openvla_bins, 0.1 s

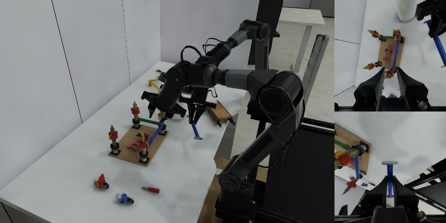R 97 34 960, -21 96 20, 96 17 21, 11. L -33 15 837, -32 54 78, 91 41 9, 31. Camera 643, 0 -84 -55

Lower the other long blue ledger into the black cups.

127 123 125 122 121 139 0 133 127 130 137 128 118 83
